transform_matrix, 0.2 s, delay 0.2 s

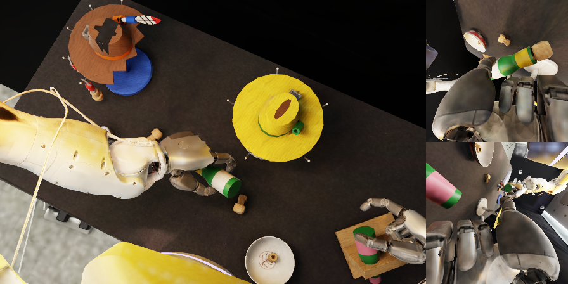R 385 -240 168, -31 77 -55, -84 5 54, 64, tips -51 -57 198, -50 -133 202, -22 -78 100, -2 -81 93, 16 -87 81. L 341 73 128, -11 -56 -82, 99 -16 -2, 44, tips -47 70 193, -46 129 199, -20 79 100, 0 81 94, 18 85 83. Camera 246 37 955, 20 10 -98, 45 -90 0
right matrix: -0.447 -0.838 -0.313 0.385 -0.632 0.048 0.774 -0.240 -0.633 0.544 -0.551 0.168; gripper: 0.064; thumb: -0.051 -0.057 0.198; index: -0.050 -0.133 0.202; middle: -0.022 -0.078 0.100; ring: -0.002 -0.081 0.093; little: 0.016 -0.087 0.081
left matrix: 0.125 0.986 -0.109 0.341 0.814 -0.164 -0.557 0.073 -0.567 -0.019 -0.823 0.128; gripper: 0.044; thumb: -0.047 0.070 0.193; index: -0.046 0.129 0.199; middle: -0.020 0.079 0.100; ring: 0.000 0.081 0.094; little: 0.018 0.085 0.083

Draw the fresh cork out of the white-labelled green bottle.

right matrix: -0.638 -0.769 0.025 0.375 -0.091 0.107 0.990 -0.203 -0.764 0.630 -0.139 0.193; gripper: 0.060; thumb: -0.050 -0.059 0.198; index: -0.049 -0.133 0.202; middle: -0.022 -0.078 0.099
left matrix: -0.200 0.972 -0.123 0.357 0.539 0.004 -0.842 -0.005 -0.818 -0.235 -0.525 0.195; gripper: 0.000; index: -0.046 0.128 0.199
